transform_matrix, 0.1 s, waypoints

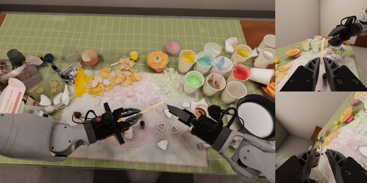R 332 -89 176, 60 78 -20, 19 -38 -91, 32. L 327 20 140, 44 -87 -20, -89 -45 0, 8. Camera 119 14 748, 44 1 -90, 3 -100 0
right matrix: 0.777 0.192 0.600 0.332 -0.506 -0.378 0.775 -0.089 0.375 -0.906 -0.197 0.176; gripper: 0.032
left matrix: 0.093 -0.892 0.442 0.327 -0.183 -0.452 -0.873 0.020 0.979 0.001 -0.205 0.140; gripper: 0.008

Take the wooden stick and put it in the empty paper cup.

right matrix: 0.777 0.192 0.600 0.335 -0.505 -0.378 0.776 -0.087 0.376 -0.906 -0.197 0.176; gripper: 0.027
left matrix: 0.093 -0.892 0.443 0.327 -0.185 -0.453 -0.872 0.020 0.978 -0.001 -0.207 0.140; gripper: 0.000
